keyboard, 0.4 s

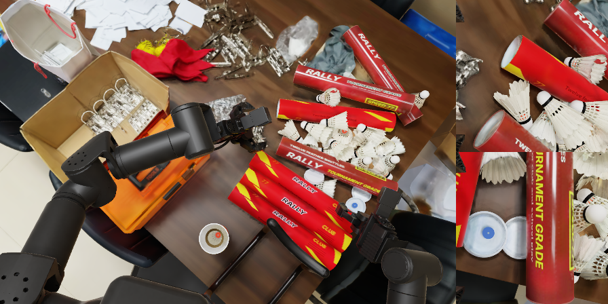R 411 1093 45, 16 93 34, 92 -1 -40, 108. L 104 1063 317, 55 78 31, 34 13 -93, 108. Camera 1169, 0 98 21, 100 0 0

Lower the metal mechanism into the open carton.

R> x1 L> d28 f44 w13 k1 e3 x22
